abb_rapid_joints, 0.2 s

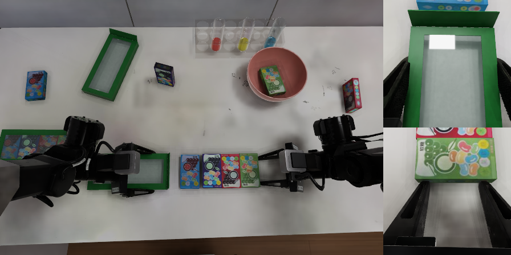R joints 9 114 -39 -1 50 -74, 265 -163 12, 2 79 -62, 100 -2 0, 52. L joints -18 114 -41 -7 -48 63, 269 114 15, -1 -80 -61, -100 1 0, 87. Camera 183 14 622, 30 -1 -95, -2 -100 0
T_ROB_R: MoveAbsJ [8.7,114.3,-39.2,-1.1,50.1,-73.7], vmax, fine, tool0;
T_ROB_R: g_MoveTo 52.1;
T_ROB_L: MoveAbsJ [-17.6,114.3,-41.0,-7.5,-48.1,63.3], vmax, fine, tool0;
T_ROB_L: g_MoveTo 86.6;

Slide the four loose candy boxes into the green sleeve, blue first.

T_ROB_R: MoveAbsJ [12.3,114.2,-38.1,-5.8,49.1,-69.3], vmax, fine, tool0;
T_ROB_R: g_MoveTo 50.9;
T_ROB_L: MoveAbsJ [-17.9,114.6,-41.1,-7.4,-47.4,63.0], vmax, fine, tool0;
T_ROB_L: g_MoveTo 84.3;
